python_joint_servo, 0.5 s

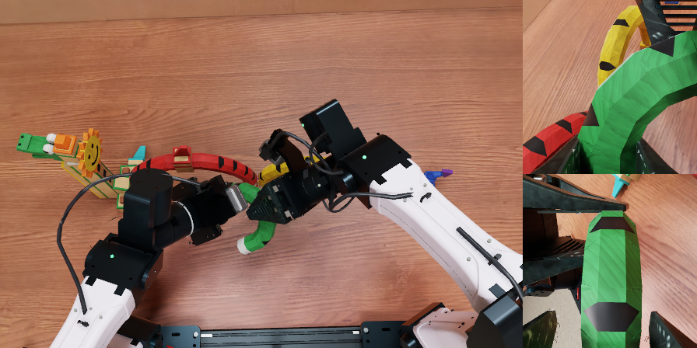R joints 32 87 66 -46 -48 7, 215 28 200, -17 76 -62, 49 -48 -72, 55. L joints -19 53 31 -16 27 40, 246 83 181, 52 -66 -55, -86 -42 -30, 29. Camera 19 24 908, 34 1 -94, -2 -100 -1
right.servo_j([0.551, 1.524, 1.149, -0.811, -0.837, 0.118])
right.gripper.move(0.055)
left.servo_j([-0.334, 0.932, 0.541, -0.274, 0.476, 0.700])
left.gripper.move(0.029)

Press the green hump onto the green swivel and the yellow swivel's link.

right.servo_j([0.577, 1.525, 1.152, -0.811, -0.777, 0.133])
right.gripper.move(0.054)
left.servo_j([-0.334, 0.932, 0.541, -0.274, 0.473, 0.700])
left.gripper.move(0.000)
